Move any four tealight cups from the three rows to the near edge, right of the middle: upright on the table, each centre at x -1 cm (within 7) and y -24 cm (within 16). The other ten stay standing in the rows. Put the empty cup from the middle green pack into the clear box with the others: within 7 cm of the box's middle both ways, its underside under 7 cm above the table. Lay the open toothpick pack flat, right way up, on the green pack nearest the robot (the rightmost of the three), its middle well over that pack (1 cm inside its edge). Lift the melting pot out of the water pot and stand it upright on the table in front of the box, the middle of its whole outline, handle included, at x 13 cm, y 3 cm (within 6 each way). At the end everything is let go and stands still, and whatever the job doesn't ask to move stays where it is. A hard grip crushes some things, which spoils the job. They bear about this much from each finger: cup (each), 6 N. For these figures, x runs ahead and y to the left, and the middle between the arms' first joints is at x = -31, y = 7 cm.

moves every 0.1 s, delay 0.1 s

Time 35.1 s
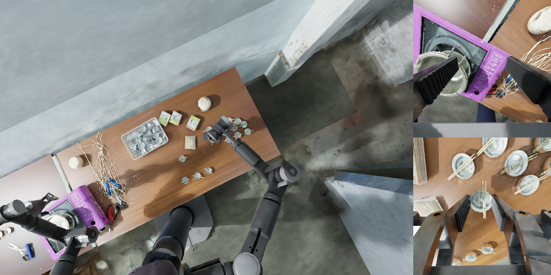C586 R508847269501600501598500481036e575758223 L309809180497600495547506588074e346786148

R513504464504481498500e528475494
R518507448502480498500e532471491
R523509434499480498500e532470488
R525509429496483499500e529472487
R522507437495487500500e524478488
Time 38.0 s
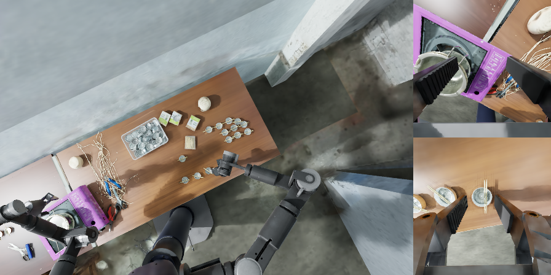C586 R521849228501600499596500526047e595736217 L309809180497600495547506588074e346786148

R497494506
R498498502
hold
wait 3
R496499507502499500500e497501502
R485498528505497501500e489505507
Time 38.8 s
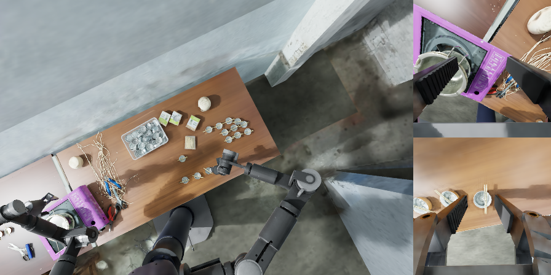C586 R519847230500600500596500526047e593734219 L309809180497600495547506588074e346786148

R470496553508495502500e479511513
R455492572511493503500e468517518
R443487584513492503500e457522521
R435483586513493503500e449525521
R431482580511493504500e444527518
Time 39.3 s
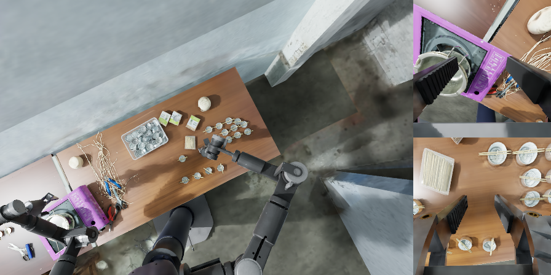C586 R499842265496598519593497537047e579741226 L309809180497600495547506588074e346786148

R432483572508494504500e439529515
R438488558505497503500e438528510
R444496541501498502500e438527505
R452506524498497502500e442525500
R458512510496498502500e449521496
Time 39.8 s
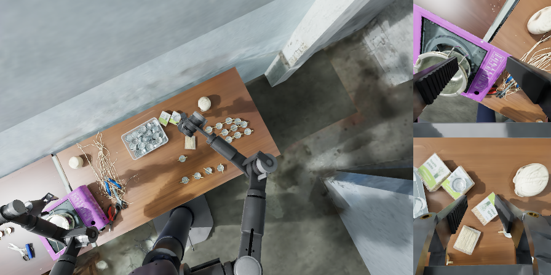C586 R469836297490595530589496545047e549754231 L309809180497600495547506588074e346786148

R469517499494499501500e456517495
R475515494494498501500e467512495
R485510494496499501500e480507496
R493504496e492503498
R499501498
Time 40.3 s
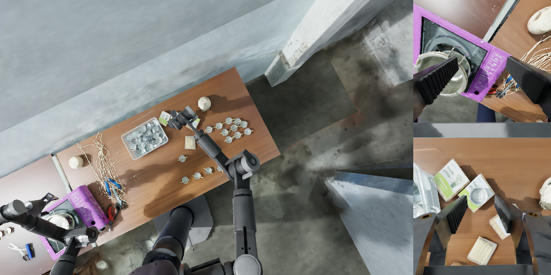C586 R457842298488597522588500547047e532761229 L309809180497600495547506588074e346786148

R500500500
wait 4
R497506501
R494511501
R496508500
R497509500
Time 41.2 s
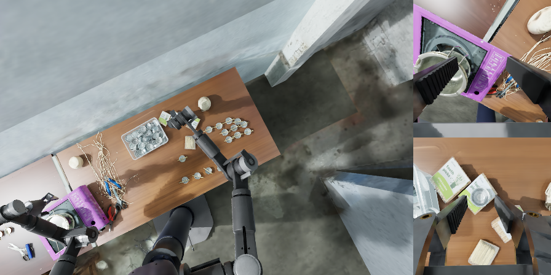C586 R456844298488597522588500547047e530762229 L309809180497600495547506588074e346786148

R498512502
R499509501
R499506500
R499505501
R500503500500500500489
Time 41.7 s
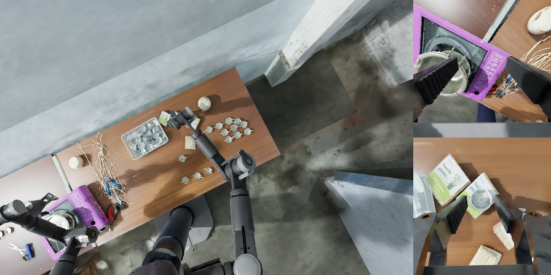C586 R455848299488597522588500547047e528763228 L309809180497600495547506588074e346786148

R500501500500500500489
R500501500500500499491
hold
hold
hold
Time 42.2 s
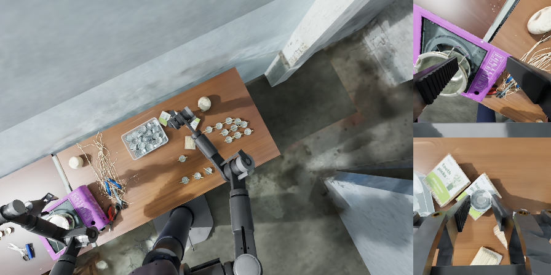C586 R455849299488597522588500548036e527762228 L309809180497600495547506588074e346786148

R500496500
R500492500
R500490500
R500490501
R493481496
R487472490
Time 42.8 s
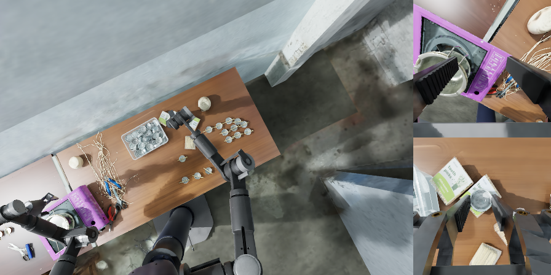C586 R454845298489597522588499548036e527761229 L309809180497600495547506588074e346786148

R480470486
R476473484
R484484490
R495495498
hold
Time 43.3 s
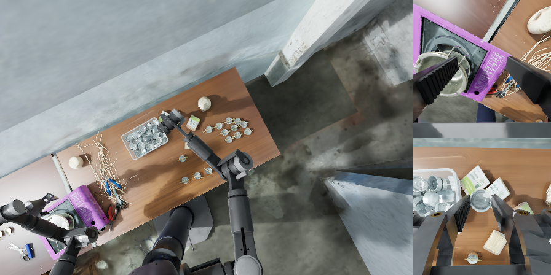C586 R446833292488597522588500548036e524758230 L309809180497600495547506588074e346786148

hold
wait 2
R487503492e491502497
R455508470e466507490
R422511444e441511480
R405508425e428511470
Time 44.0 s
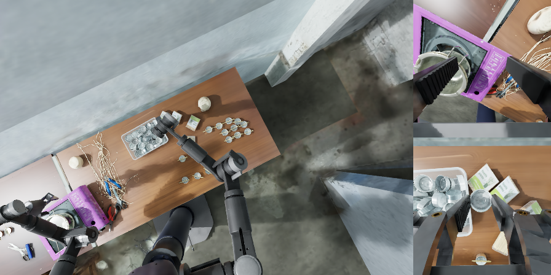C586 R436835285490597523589499546036e517759227 L309809180497600495547506588074e346786148

R412503424e433508467
R439499444499497501500e454504475
R472499473e481501488
R493500494
hold
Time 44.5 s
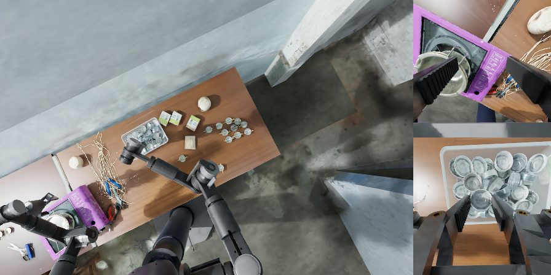C586 R406836258488597522587500549036e493762216 L309809180497600495547506588074e346786148

hold
hold
R500504500
R500508500
R501509499
R501509499
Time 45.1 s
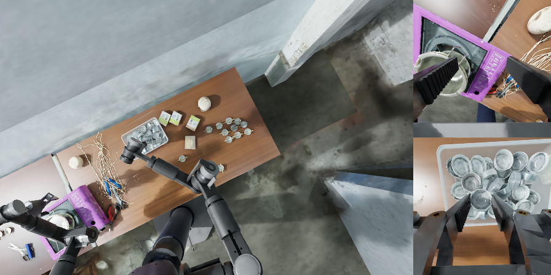C586 R406838259488597521588500548036e493762215 L309809180497600495547506588074e346786148

R500508500
R500505499
R500502499500500500514
R500500500500500500514
R500500500500500500510
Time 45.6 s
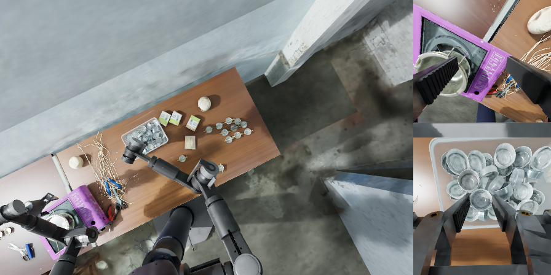C586 R407841259488597521588500548039e493764215 L309809180497600495547506588074e346786148

hold
hold
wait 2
R500496500
R500492500
R500489500500500500525
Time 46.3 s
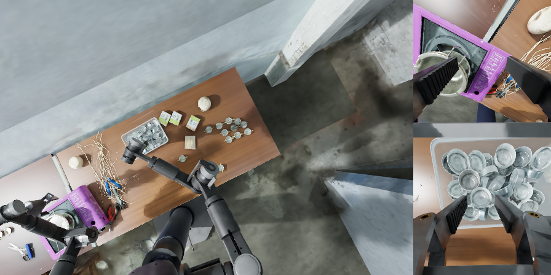C586 R406840259488597521588500548048e494763215 L309809180497600495547506588074e346786148

R500488501500500500525
R510481502500500500518
R521474502500500501505
R514483504
R505496504e506496505
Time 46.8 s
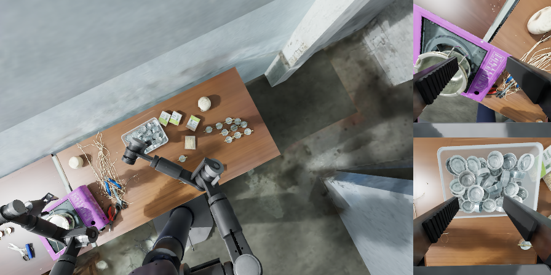C586 R411831259488597521587500549071e498762218 L309809180497600495547506588074e346786148

hold
R501500502
hold
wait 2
R512504501498503500500e506506500
R543515503492511499500e525523501
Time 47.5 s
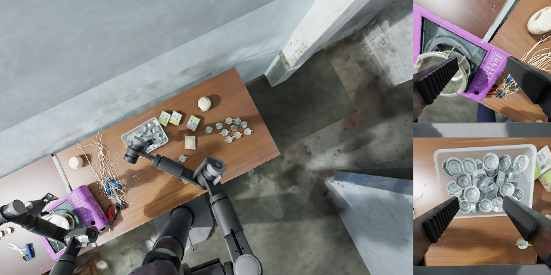C586 R412831259488597522588500548071e500761219 L309809180497600495547506588074e346786148

R580527506487520499500e548540498
R611533511486526499500e566550494
R628534510487527496500e572548488
R621528506490524495500e565537485
R580516503495516496500e543522489
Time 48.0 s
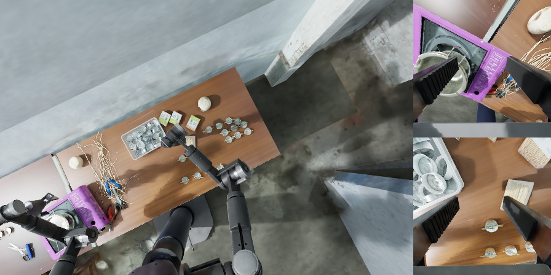C586 R460843263497600503599503511071e525780217 L309809180497600495547506588074e346786148

R536508501498507498500e519509495
R507502499
hold
hold
hold
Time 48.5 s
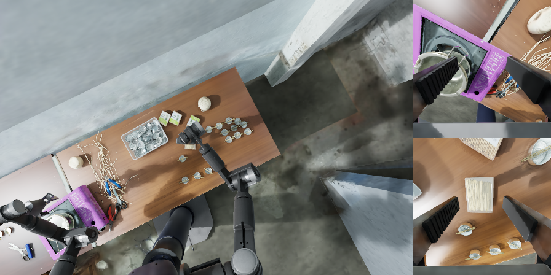C586 R476846265500600501600500501071e535786215 L309809180497600495547506588074e346786148

R499506498
R498511496
R498509497
R499510498
R500512499
R500515499
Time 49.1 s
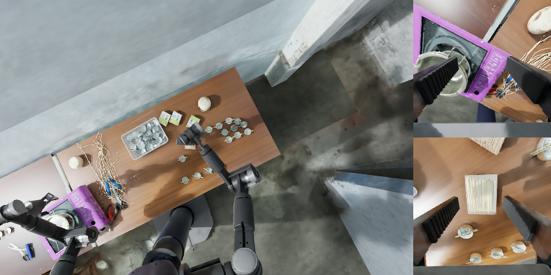C586 R476850263500600500600500500071e535787214 L309809180497600495547506588074e346786148

R500514499
R500508499
R500505499
R500505500
R500504499500500500476
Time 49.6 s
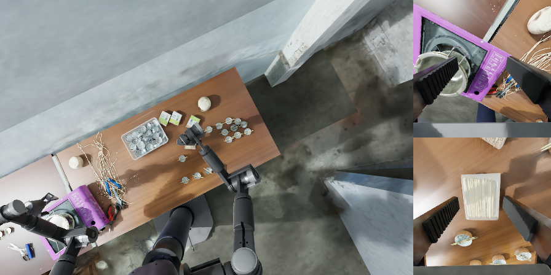C586 R475855263500600500600500500071e535789212 L309809180497600495547506588074e346786148

R500502499500500500476
R500501500500500500483
hold
hold
hold
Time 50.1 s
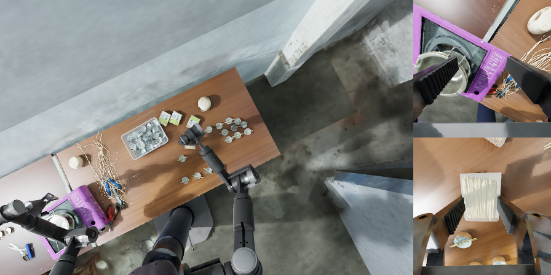C586 R476856263500600500600500500050e535789212 L309809180497600495547506588074e346786148

R500496500
R500492500
R500487501
R500483501
R501482508
R502481516
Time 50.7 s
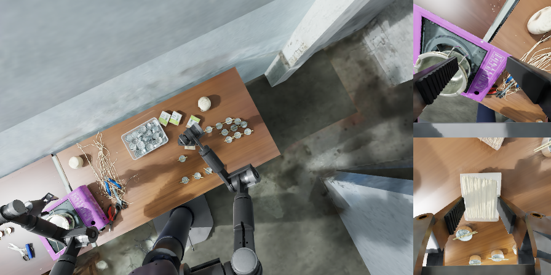C586 R476851263500600500600500500050e535788213 L309809180497600495547506588074e346786148

R501488511
R499496504
hold
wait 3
R501499509501503500500e496497502
R503496532502512500500e487491507
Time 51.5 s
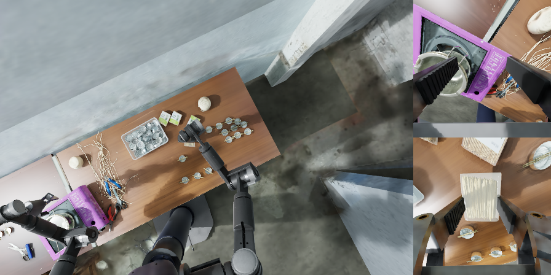C586 R476847267500600500600500500050e534785216 L309809180497600495547506588074e346786148

R506494552502521501500e476482512
R507495554500524501500e470477514
R506497545499522501500e468474514
R504501528497517501500e474477511
R499500513498510501500e483484507
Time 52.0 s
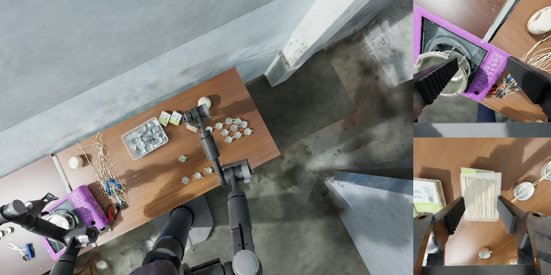C586 R481846291501600501593500464050e523776221 L309809180497600495547506588074e346786148

R497499504499504501500e493493503
hold
hold
hold
hold
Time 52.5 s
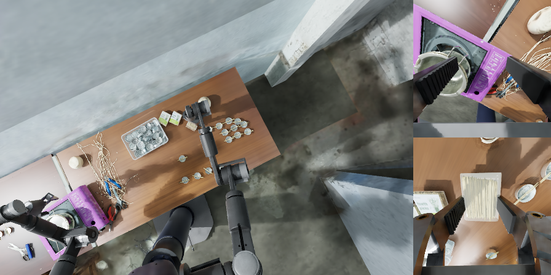C586 R481846293500600500591500458050e519772223 L309809180497600495547506588074e346786148

R499506500
R500512500
R500508499
R500504499
R500503499
R500502500500500500519
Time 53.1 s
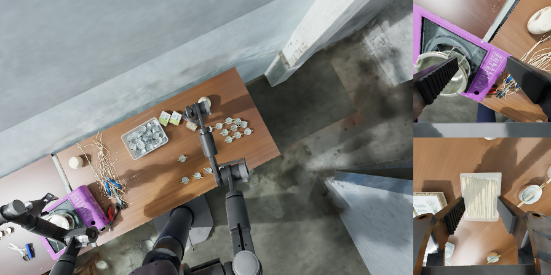C586 R480849293500600500591500458050e518772222 L309809180497600495547506588074e346786148

R500501500500500500519
R500500500500500500515
R501500500500500500505
R500500500
hold
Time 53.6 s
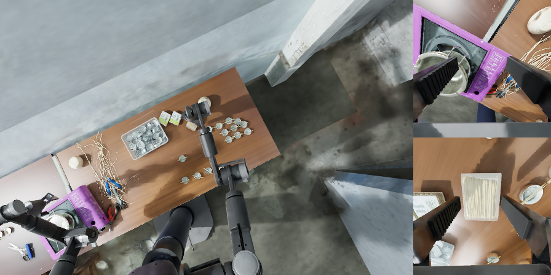C586 R480850294500600500591500458067e518773222 L309809180497600495547506588074e346786148

hold
R500496500
R501492500
R500485500
R500479500
R503471497
R507466493
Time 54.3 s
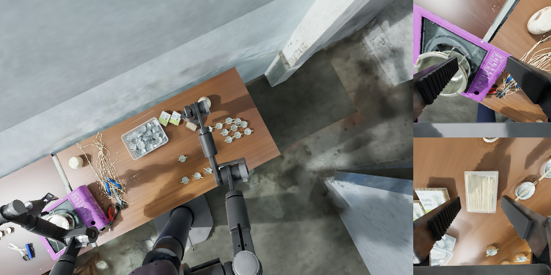C586 R480842292500600500591500458067e519772223 L309809180497600495547506588074e346786148

R512466489
R515468484
R509484491
R503497499
hold
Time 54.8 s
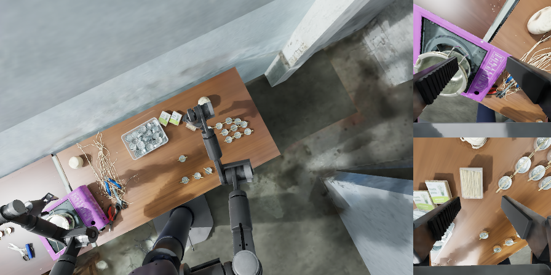C586 R484828287500600500591500459067e524774223 L309809180497600495547506588074e345786148

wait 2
L499499502e498500500
L494498506501502501500e493500499
L488496511503505503500e487500498
L484494515504507504500e480500496
L480491518505508505500e473498495
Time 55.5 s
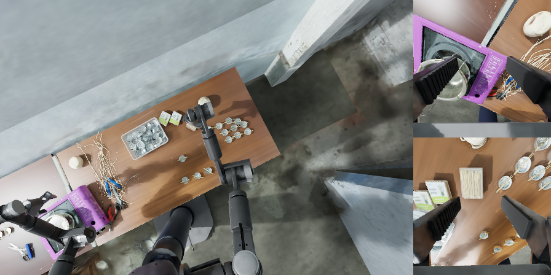C586 R484828287500600500591500458067e524774223 L306808184495600498552504585074e341785147

L478490520505510505500e468497493
L477489521505512506500e462495491
L479489519504513506500e460493489
L481490518503514505500e456491487
L484493515501514504500e455488486
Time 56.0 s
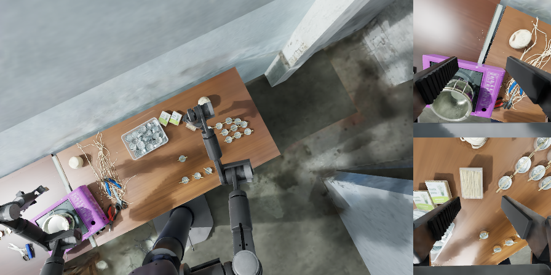C586 R484829287500600500591500458067e524774223 L297803195488599509570502572074e324783143

L489496509499514503500e455486484
L492500503498514502500e455484481
L494504496496513501500e456482479
L497507488494512499500e457480478
L499510481492511498500e460478477
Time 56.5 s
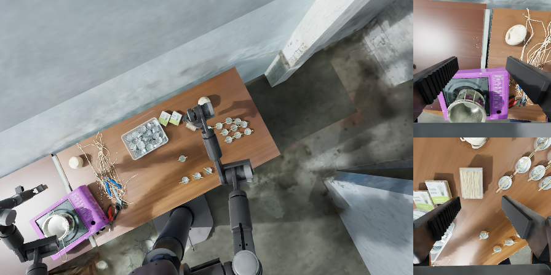C586 R484829287500600500591500458067e524774223 L295803198490599510586504550074e301775133

L500512475491509497500e463478477
L501512470490507496500e467478476
L502512467490505495500e471478477
L502511466490503495500e474479478
L502510466490501495500e479481480
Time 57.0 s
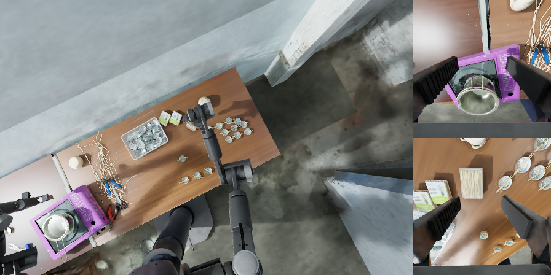C586 R484829287500600500591500458067e524774223 L299810185500600494593502536074e284765122

L501507469492501496500e482484482
L502505474493500496500e486487485
L501504481495499497500e490490490
L500502489497500499500e495494494
L499500495e498497498
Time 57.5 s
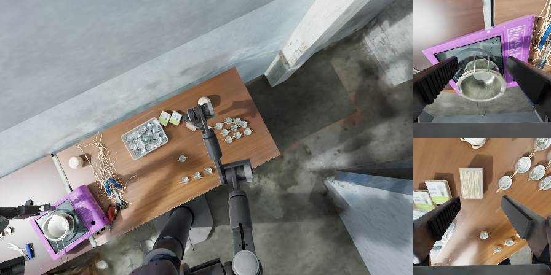C586 R484829287500600500591500458067e524774223 L301813172508598482594499535074e277758114

hold
hold
hold
hold
L500506500500500500481
L500512500500500500481
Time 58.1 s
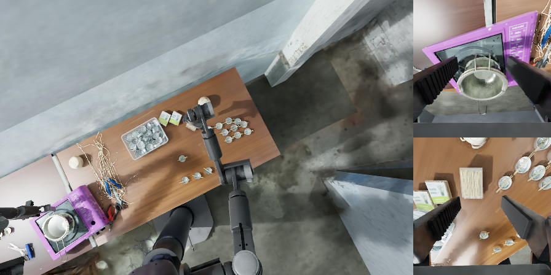C586 R484829287500600500591500458067e524774223 L301813171508598481594499535072e276757114

L500509499500500500487
L501509497
L501512497
L500509497
L500506498
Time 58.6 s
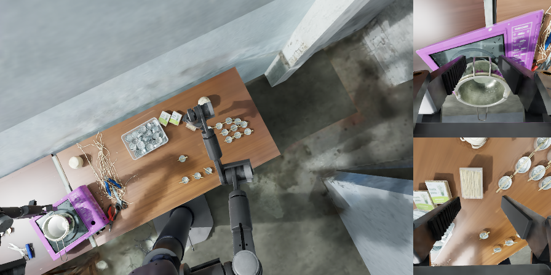C586 R484829287500600500591500458067e524774223 L301818170508598481594499535053e276759112

L501505499
L501503499500500500460e498496498
L500501499500500500460e497495499
L499500499499500500460
L500500500500500500470
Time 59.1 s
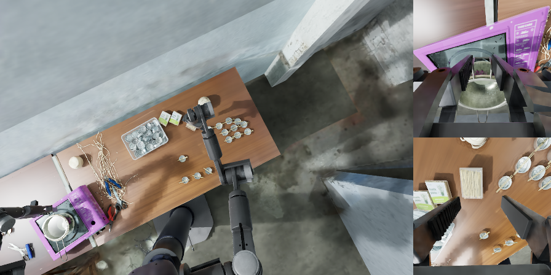C586 R484829287500600500591500458067e524774223 L301820170508598481594499535031e276759111

L500500500500500500470
L500500500500500500470
L500495501
L500490500
L500483501
L500478501
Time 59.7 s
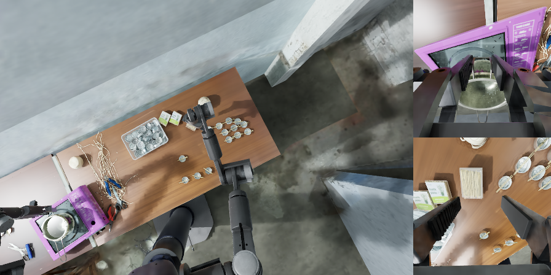C586 R484829287500600500591500458067e524774223 L301818170508598481594499535031e276758112

L499471501
L499465501
L502464504
L504466507
L516463515e506478523
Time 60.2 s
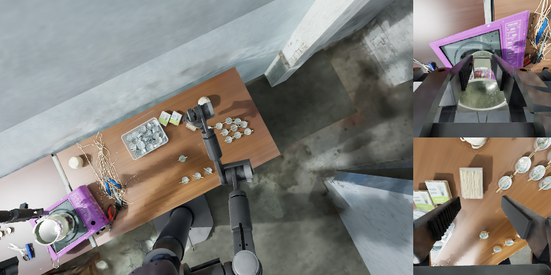C586 R484829287500600500591500458067e524774223 L301802170508598481594500535031e275750117

L527459522e513477534
L531459528
L532462532
L520478520
L507493507e507500509
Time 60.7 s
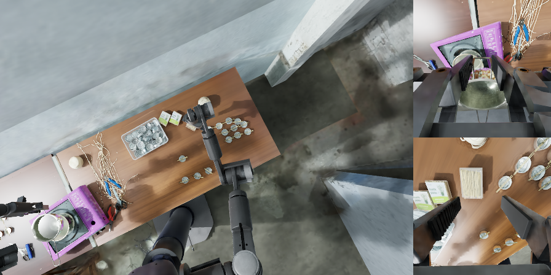C586 R484829287500600500591500458067e524774223 L314783181508598481594499535031e282741133

hold
hold
hold
hold
hold
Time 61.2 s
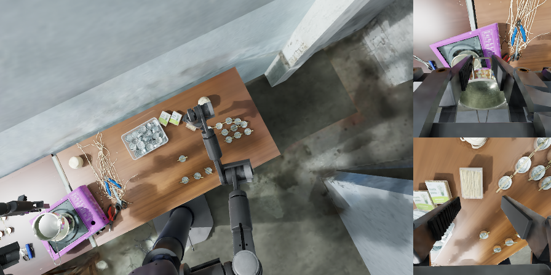C586 R484829287500600500591500458067e524774223 L315782182507598481594500535031e284740135

hold
L503503503500498500490e502503502
L512513513500494500490e509510509
L525526524500489500490e519520516
L538538533500485500490e529529522
L551549538500482499490e539537525
L563556540500480499490e548542526
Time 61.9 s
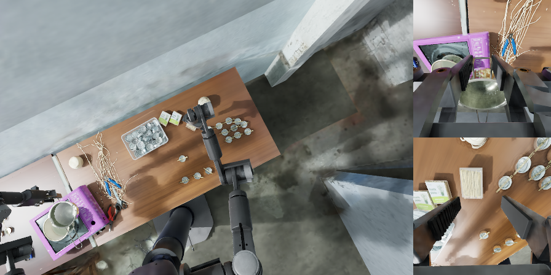C586 R484829287500600500591500458067e524774223 L326794194510598484584500554031e293749142

L573561539499478499490e557544525
L580562535499477499490e563544521
L584559528499478499490e566542515
L584554521499479498490e566538510
L582547515499481498490e564532505
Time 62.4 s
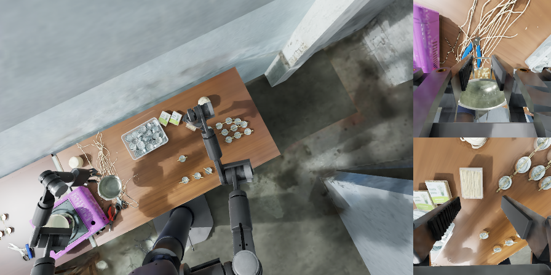C586 R484829287500600500591500458067e524774223 L362824215515598491552500586031e322770153

L574538509499483498490e558525502
L563529505499487499490e550518499
L549520502499491499490e538512499
L530511500499495499490e523507499
L513504500e509503499
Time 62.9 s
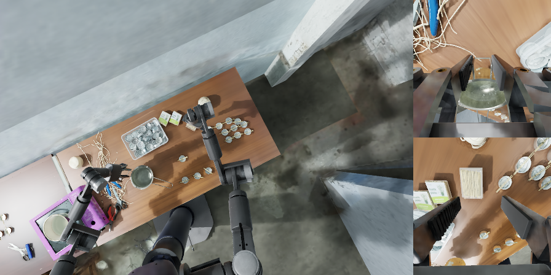C586 R484829287500600500591500458067e524774223 L392840219518598494528501596031e346781154

L504500500
hold
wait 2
L501504500
L500508500
L500509499e487498500
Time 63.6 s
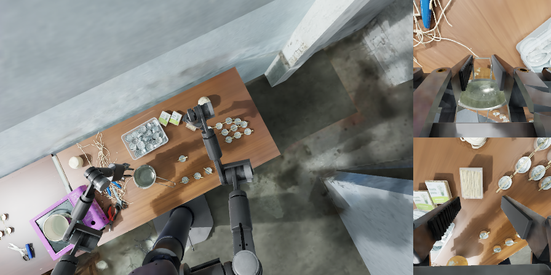C586 R484829287500600500591500458067e524774223 L395842220519598494526501597031e348781154

L500509499e484496501
L495507500
L497504500
L499502500500499500524
L500501500500499500525e493498501
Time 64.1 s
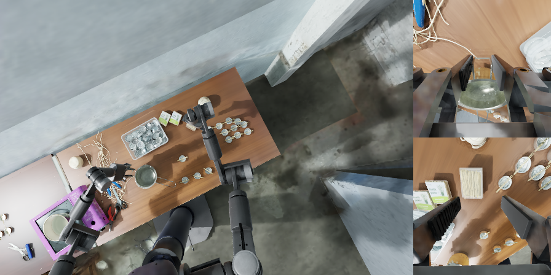C586 R484829287500600500591500458067e524774223 L396845220520598494526501597031e345781154

L500500500500500500523e493497501
L497500501501500500507
hold
hold
hold
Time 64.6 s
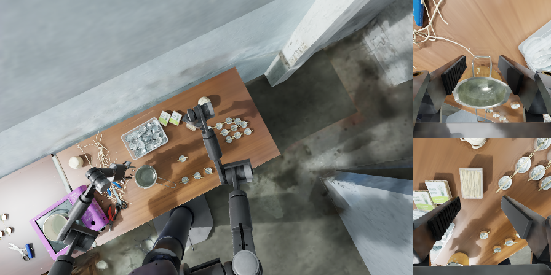C586 R484829287500600500591500458067e524774223 L396845220520598495526500597053e344780154

L500495500
L500490500
L500481501
L500472501e491482510
L495465500e485479511
L485460499
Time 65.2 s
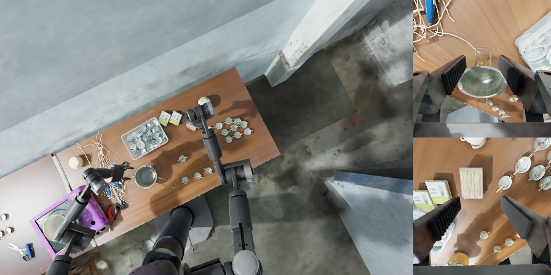C586 R484829287500600500591500458067e524774223 L396836219521598494526500597053e341776156

L482461496
L479463495
L487479498e485488503
L496495501e492492502
L497500500
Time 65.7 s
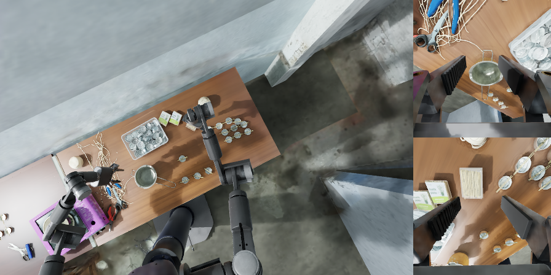C586 R484829287500600500591500458067e524774223 L388820217521598495526500597053e334770158

hold
hold
hold
hold
hold
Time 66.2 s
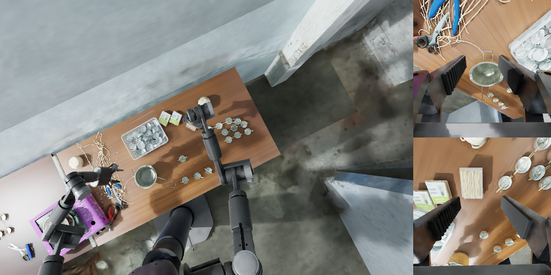C586 R484829287500600500591500458067e524774223 L388820217520598495526500597053e333769158

hold
hold
hold
hold
hold
